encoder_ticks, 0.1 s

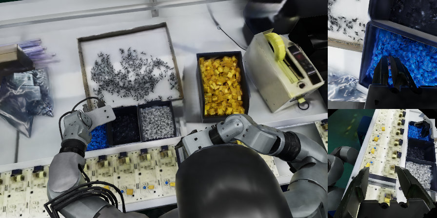R joints -53 -45 34 -40 27 54 59, 170 16 180, -18 72 -67, 97 25 0, 49. L joints -65 61 -70 38 -13 16 -45, 342 285 39, 28 -1 -96, -92 -29 -27, 6. Camera 64 81 798, 37 -5 -93, -13 -99 0
1448,1534,2440,1592,2355,2659,2725,49,1310,2739,1248,2478,1903,2229,1540,6

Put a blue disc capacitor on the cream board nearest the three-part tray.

1448,1534,2440,1592,2355,2659,2725,50,1307,2741,1249,2472,1902,2234,1536,1
